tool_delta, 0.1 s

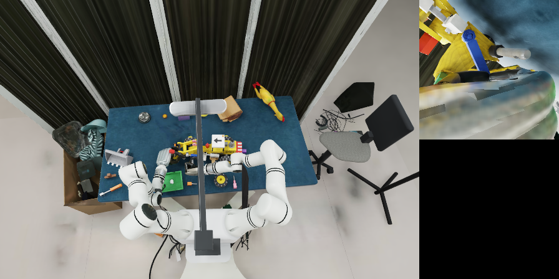R -105 1272 530, -24 36 90, -71 57 -42, 0, tips -3 96 109, -19 100 141, -18 82 83, -33 77 73, -53 77 67. L -178 1301 555, 72 63 31, -27 -16 95, 8, tips -6 99 127, 14 108 156, 19 77 104, 39 77 99, 54 76 80. Camera 1356, 0 89 45, 100 0 0

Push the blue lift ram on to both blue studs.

R500500501500500500500i500500500 L500500500500500500492i500499500r500500500
